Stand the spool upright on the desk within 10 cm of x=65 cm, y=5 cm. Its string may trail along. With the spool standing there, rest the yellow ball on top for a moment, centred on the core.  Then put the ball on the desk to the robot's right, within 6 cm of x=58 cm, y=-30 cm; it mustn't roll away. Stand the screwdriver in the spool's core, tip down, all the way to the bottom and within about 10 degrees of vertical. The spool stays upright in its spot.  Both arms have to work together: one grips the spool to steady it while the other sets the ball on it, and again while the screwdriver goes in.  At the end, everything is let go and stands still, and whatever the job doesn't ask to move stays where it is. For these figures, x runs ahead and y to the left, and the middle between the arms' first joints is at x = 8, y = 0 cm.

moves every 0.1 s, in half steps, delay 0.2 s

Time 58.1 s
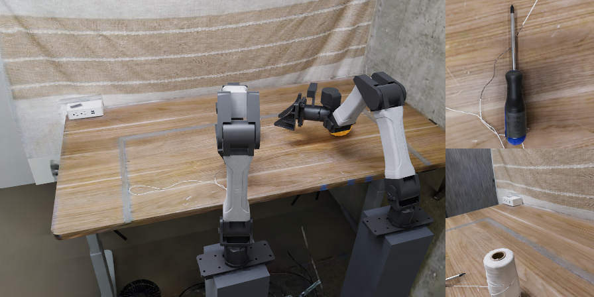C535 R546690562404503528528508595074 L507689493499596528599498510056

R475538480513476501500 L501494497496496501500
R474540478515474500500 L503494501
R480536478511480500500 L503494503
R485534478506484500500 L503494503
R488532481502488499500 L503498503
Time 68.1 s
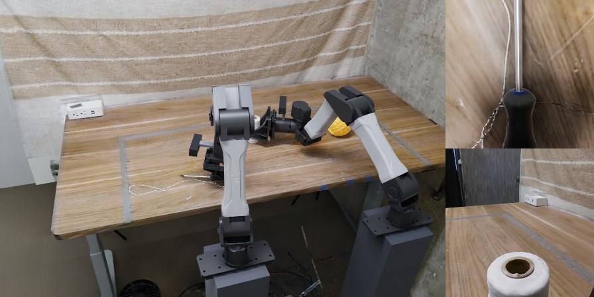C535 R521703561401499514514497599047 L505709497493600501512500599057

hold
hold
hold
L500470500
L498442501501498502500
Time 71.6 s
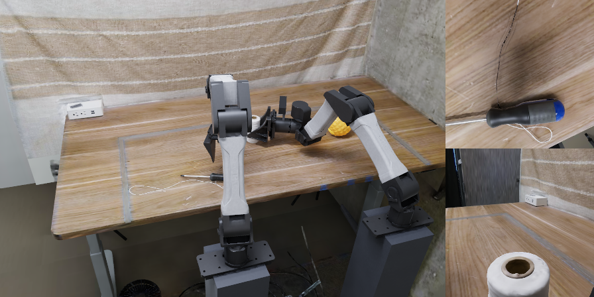C535 R521703561401499514514497599047 L497691498509600499595491470056

L503504501503560492500
L503502501503560492500
L502500499505560491500
L504500499506560493500
L503498497506560493500
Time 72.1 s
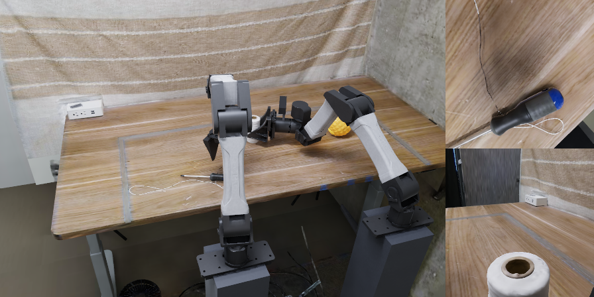C535 R521703561401499514514497599047 L496692498513599498579488439056

L502496495508560493500
L502496495508560493500
L501496493510560492500
L502496495510560492500
L501496493510558492500
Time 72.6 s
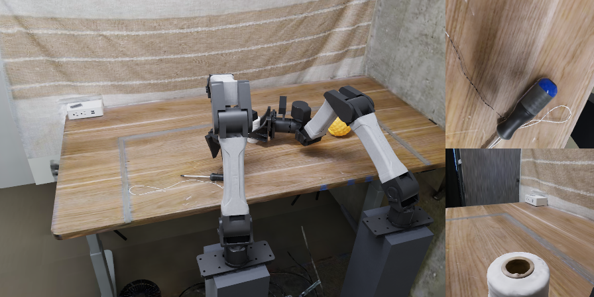C535 R521703561401499514514497599047 L496691499516599498552490415056

L498498494510558492500
L498498494510558492500
L498498494510558492500
L498498494510558492500
L500498494510558492500
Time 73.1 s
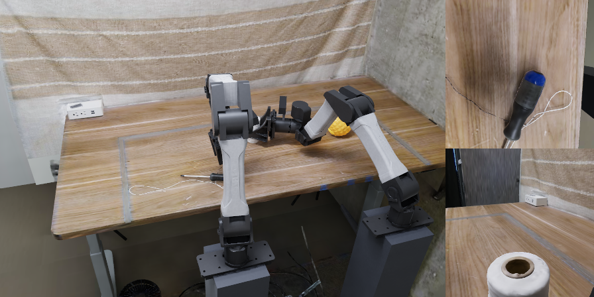C535 R521703561401499514514497599047 L494690499520598498519494402056

L499498492510558492500
L501500493507542495500
L503502492505526496500
L506504493501514497500
L506504493499508498500
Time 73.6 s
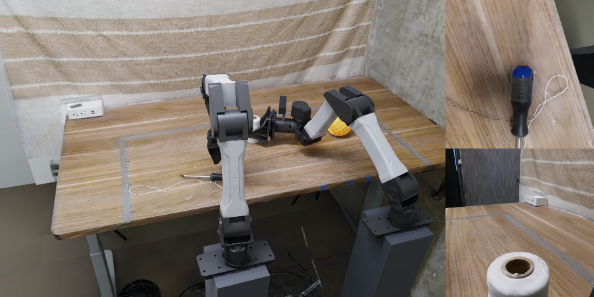C535 R521703561401499514514497599047 L493689499523597498491500400056

L506504493
L505504491
L505504491
L503500497
L502498499
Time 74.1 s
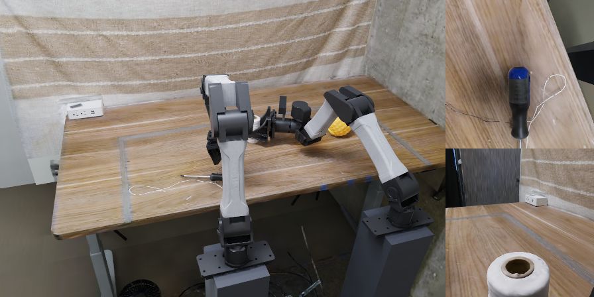C535 R521703561401499514514497599047 L494689498524597496487499401056

hold
hold
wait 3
L516520498501498508500
L535542497502498516500
L548558496503498523500
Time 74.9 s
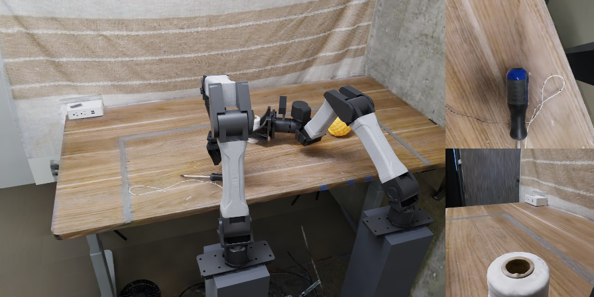C535 R521703561401499514514497599047 L494690498524597497487500401056

L543560506507496527500
L518540519512492523500
L503534525513490521500
L500530526514490518500
L497528520510492515500
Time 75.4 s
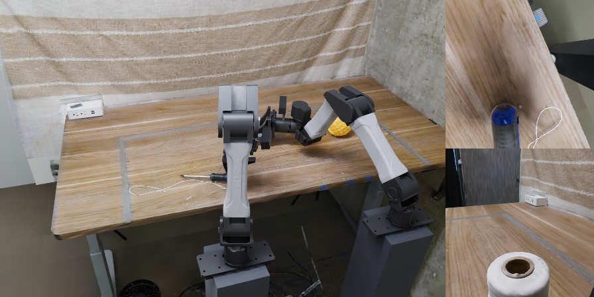C535 R521703561401499514514497599047 L505700494514599494484496401056

L501530514507494512500
L497528514506494509500
L496530512505494507500
L496526510502496506500
L495526509500496506500
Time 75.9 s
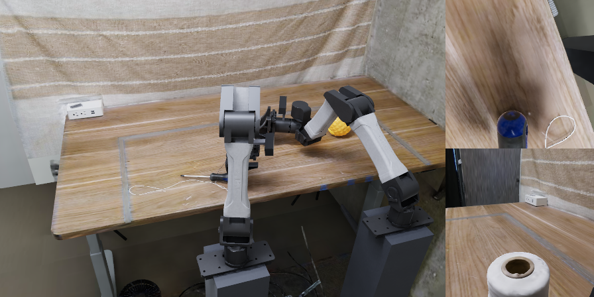C535 R521703561401499514514497599047 L505704495510599499487500401056

L497528508500498506500
L498534505499498507500
L496538501496498506500
L497536503496498506500
L495532504496498506500
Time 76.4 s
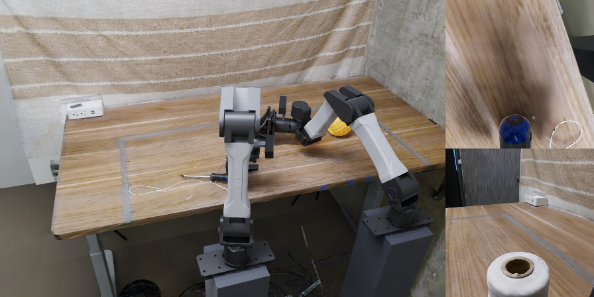C535 R521703561401499514514497599047 L506707496510600501487502401056

L494526502496498506500
L494522500496498506500
L496522500496498506500
L496522500496498506500
L495520498496498506500
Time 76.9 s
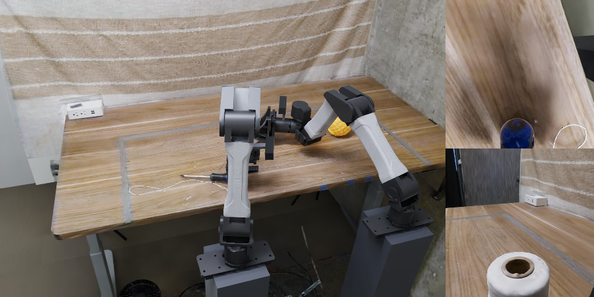C535 R521703561401499514514497599047 L505708497510600501487502401056

L497512499
L498504501
hold
hold
hold
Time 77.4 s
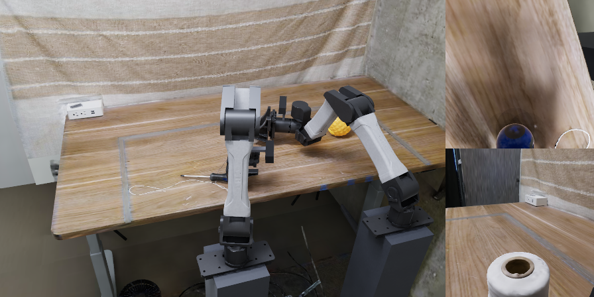C535 R521703561401499514514497599047 L505710496507600499488500401056

hold
L500500500499500498460
L500500500499500498460
L500500500499500498460
L499498498499500498471
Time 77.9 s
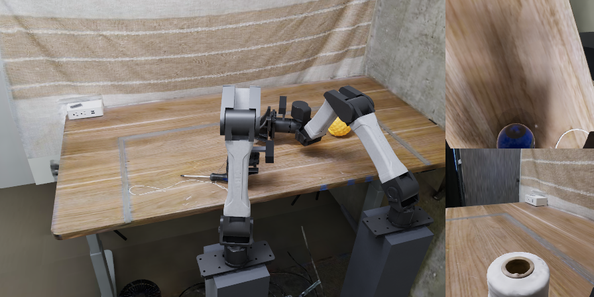C535 R521703561401499514514497599047 L505710497507600499488500401030

L499498498499500498472
L499498498499500498472
L501468497
L501438497
L506418509508492499490
L508406525520484496490
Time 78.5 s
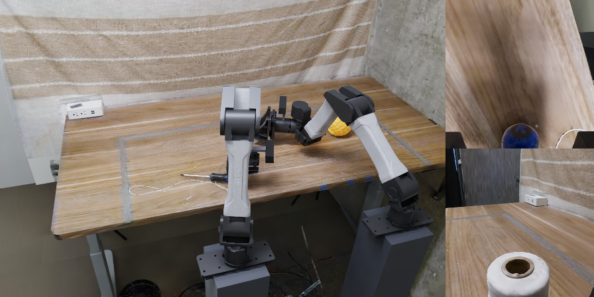C535 R521703561401499514514497599047 L505709495507600496488497401030

L512406534532474494490
L516410541539466491490
L521414548543462489490
L525416557547460488490
L526414565549458487490
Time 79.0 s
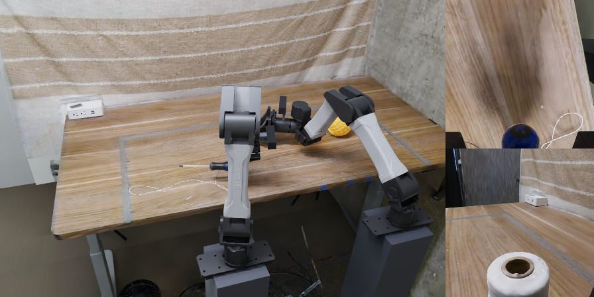C535 R521703561401499514514497599047 L506697499508599509502509400030

L523410568553456487490
L522406571553458483490
L519404570555458480490
L516402571553460477490
L517400571555460476490
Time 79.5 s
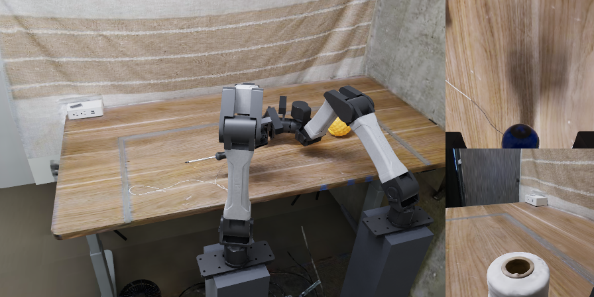C535 R521703561401499514514497599047 L510688507510594532527529408030

L519396570554462474490
L519392570556462473490
L520392567555462471490
L519390568557462471490
L520390565556466467490
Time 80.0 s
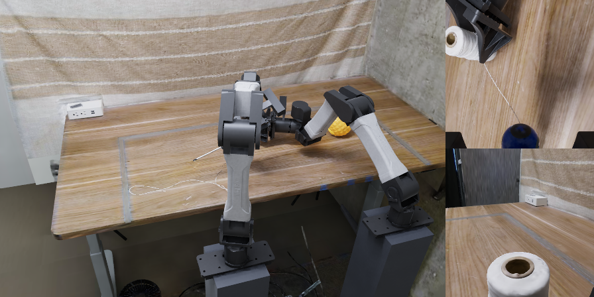C535 R521703561401499514514497599047 L513678516512583555551542425030

L518388562555468465490
L517390558553472461490
L518392555553472460490
L517392553553474460490
L516396552552474458490
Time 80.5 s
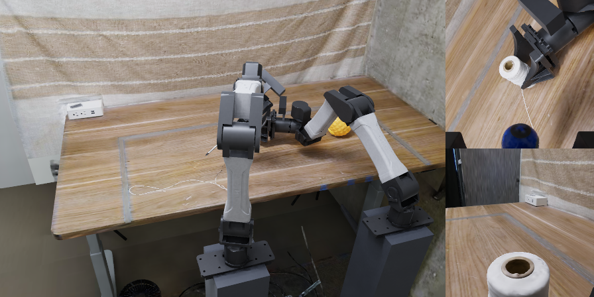C535 R521703561401499514514497599047 L517666526514565575572546447030

L515396548552476458490
L517396547552476458490
L518392545551480456490
L518386545552484453490
L517386543552488451490
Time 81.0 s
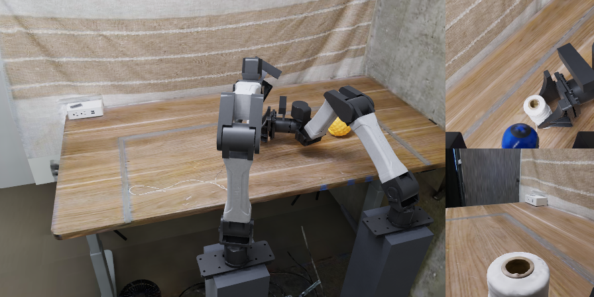C535 R521703561401499514514497599047 L520657535514544589588536468030

L517390543552490451490
L517398543551492450490
L517406543549494450490
L516420545545494452490
L513432549542494455490
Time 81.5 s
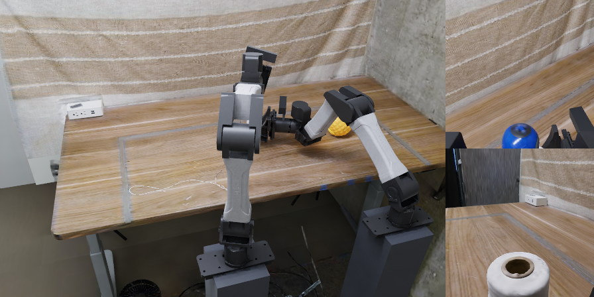C535 R521703561401499514514497599047 L523643543516516597597517482030

L511444556534496467490
L510452558525496477490
L507452555520498486490
L502438538520498490490
L500432528521498494490
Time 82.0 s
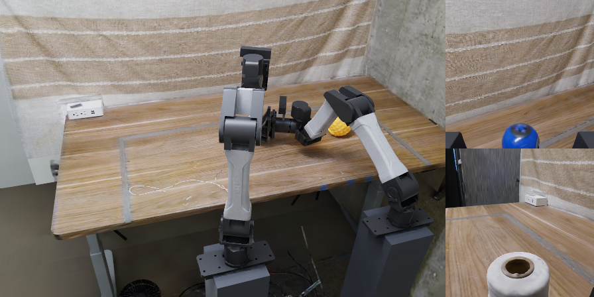C535 R521703561401499514514497599047 L526643554515505599599502485030

L501436525521498494490
L503444529519498494490
L500456528516498496490
L499460524514498497490
L498456522514498497490
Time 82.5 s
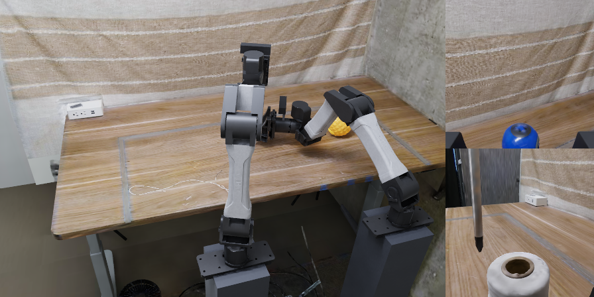C535 R521703561401499514514497599047 L527641559515502599599501485030

L499454520516498496490
L499454520516498496490
L499456513514498497490
L498454512514498497490
L499452507516498496490
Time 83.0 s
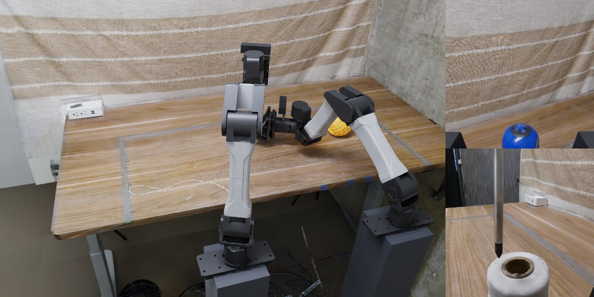C535 R521703561401499514514497599047 L527642562515502599599501485030

L498450505516498496490
L496454506514498497490
L496454506514498497490
L498458505514498497490
L499468503510498498490
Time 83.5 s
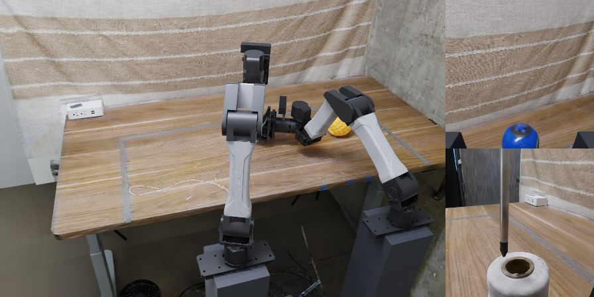C535 R521703561401499514514497599047 L527640562515500599599501485030

L498486501
L497496499
hold
hold
hold
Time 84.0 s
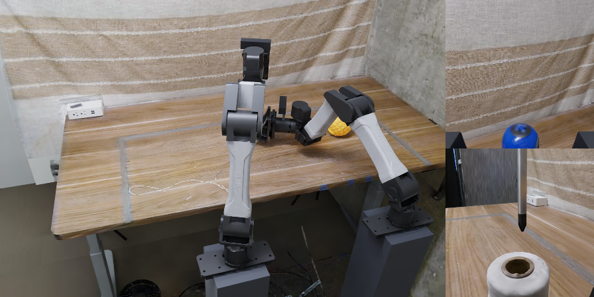C535 R521703561401499514514497599047 L527636563514495599599500486030

L501508497
L501516497
L500522496
L500532496
L500544494
L500550494
L500552496
L501552497
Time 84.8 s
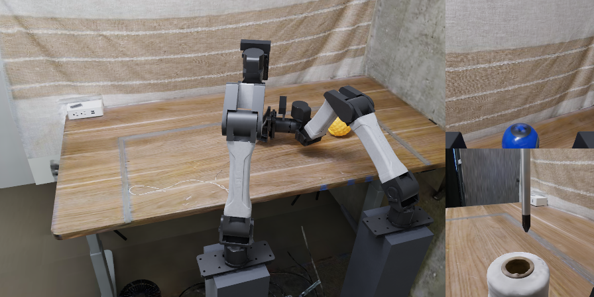C535 R521703561401499514514497599047 L527637563514493599599500486030

L501554497
L501560497
L502564499
L502566499
L500578500
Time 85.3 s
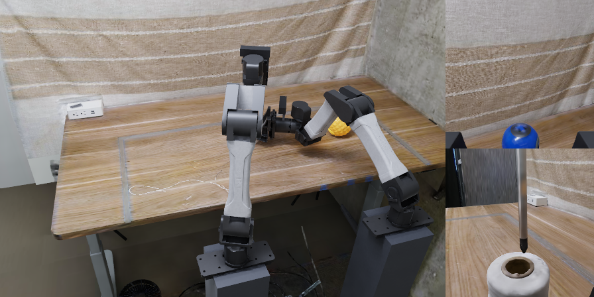C535 R521703561401499514514497599047 L527642563514493599599500486030

L501590497
L501594497
L501590497
L501572497
L500546496
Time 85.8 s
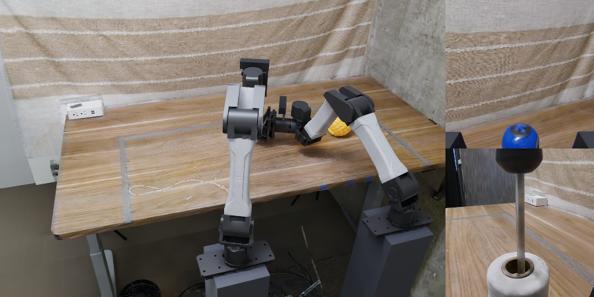C535 R521703561401499514514497599047 L527655563514495599599500486030

L500536496
L500534494
L500542494
L500552494
L500556494494500500490
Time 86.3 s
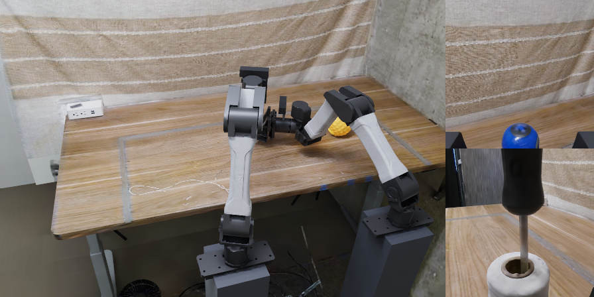C535 R521703561401499514514497599047 L527658563514492599599500486030

L501554493494500500490
L500552494
L500544494
L501536491
L501532491
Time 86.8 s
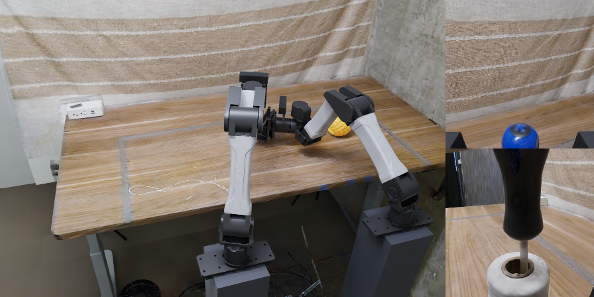C535 R521703561401499514514497599047 L527662563513492599599500487030

L501532491494500500490
L501532491494500500490
L501532491494502500490
L501528493494502500490
L503520497
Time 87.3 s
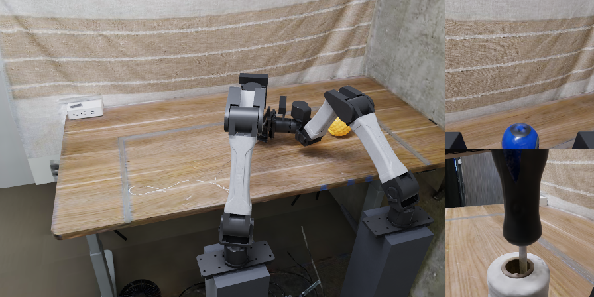C535 R521703561401499514514497599047 L527664563513493599599500487030

L502510499
hold
hold
hold
L500504500
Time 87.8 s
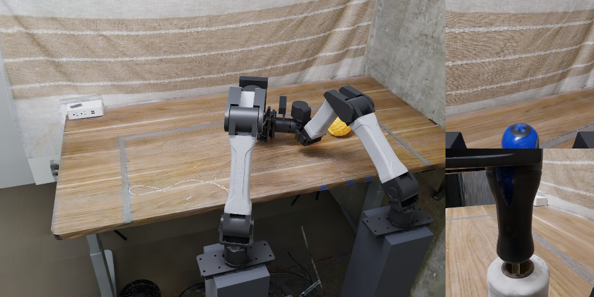C535 R521703561401499514514497599047 L527666562513495599599500487030

L500506500
L502510499
L502510499
L500506500500500500535
L500502500500500500535
L500502500500500500532
L500504500498500501511
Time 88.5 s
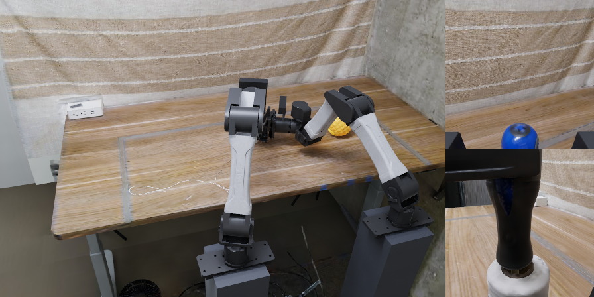C535 R521703561401499514514497599047 L527667562513494599599500487052

L500508500
L500508500
L500508500
L500508500
R500502500500500500528 L497508482
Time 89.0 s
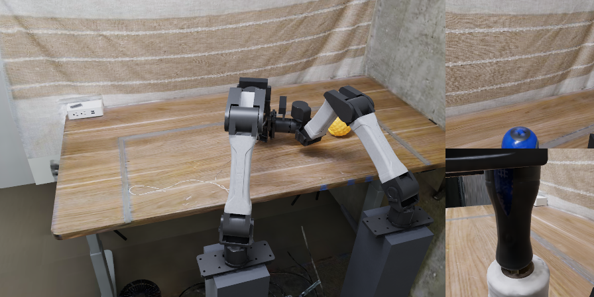C535 R521703561401499514514497599047 L527667562513493599599500487063

R500502500500500500528 L495508465
R498498501500500500519 L493502451
R495476509509500505500 L493470445
R494460511514500507500 L492428443514500499500
R493458514514500509500 L491408439518500497500
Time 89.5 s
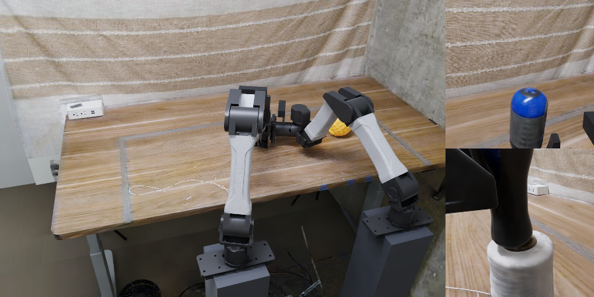C535 R522709560401504514515504599074 L526677556513503599599500487063

R510452509514500509500 L490400433518500497500
R528448506514500507500 L490404426516500498500
R527454504511498506500 L494422447513500499500
R539448500508498503500 L493432445508500499500
R546436503509500505500 L492444436
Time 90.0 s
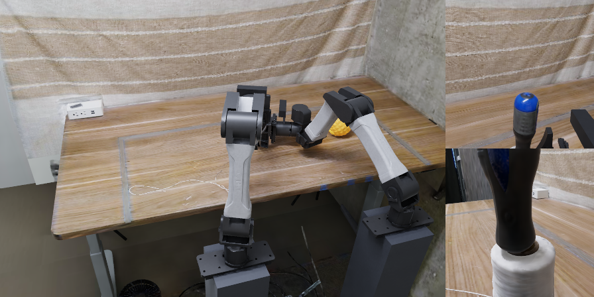C535 R523707559401502514514502599073 L524664543513496599599500487063

R539438500509500505500 L493464445
R542428498509498505500 L497468465
R543428496509498505500 L499480487
R546430492506498504500 L499496492
R535442497506498504500 L500494494
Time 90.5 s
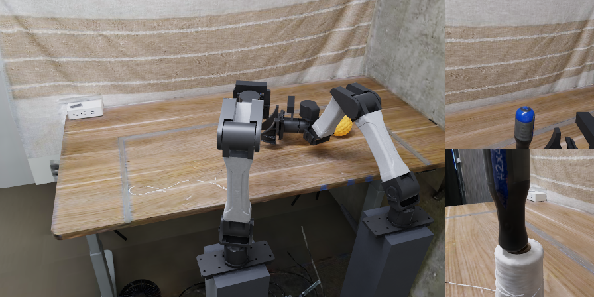C535 R530701559401501514514501599073 L523658536513494599599500487063

R529448497505498502500 L500490494
R525456492 L500488494
R526458490 L500486494
R527460493 L500488496
R526462496 L501494497
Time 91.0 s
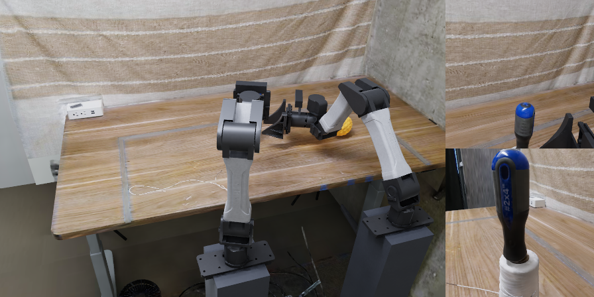C535 R535695559401500514514499599073 L523658535513496599599500487063

R525466497
R523470493
R523470493
R520472492
R517476495
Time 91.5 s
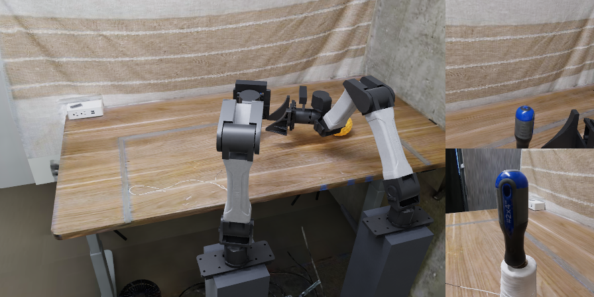C535 R538692559401499514514498599073 L523657535513495599599500487063

R513478495
R511482496
R511482496
R511482496
R508482499
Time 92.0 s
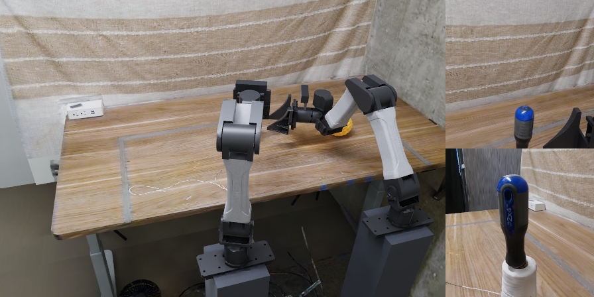C535 R539691558401499514514498599073 L523657535513495599599500487063

R504488500
hold
R501504497
R499504498
hold
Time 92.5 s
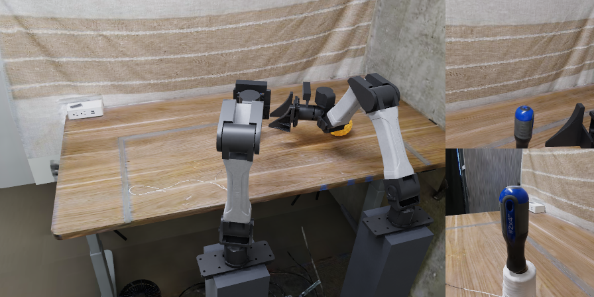C535 R540688558401499514514498599073 L523657535513495599599500487063

hold
hold
hold
hold
hold
